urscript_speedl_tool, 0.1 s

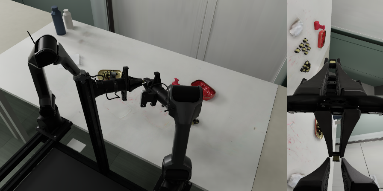R 15 770 817, -52 18 83, 9 -96 26, 21. L -16 767 815, 91 18 38, 8 -96 27, 12. Camera 925, 0 72 69, 100 0 0

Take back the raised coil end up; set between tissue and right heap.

speedl(in_tool([0.000, 0.000, 0.000, 0.00, 0.00, 0.00]), a=5) # right
rq_move(242) # right
speedl(in_tool([0.000, 0.000, 0.000, 0.00, 0.00, 0.00]), a=5) # left
rq_move(240) # left
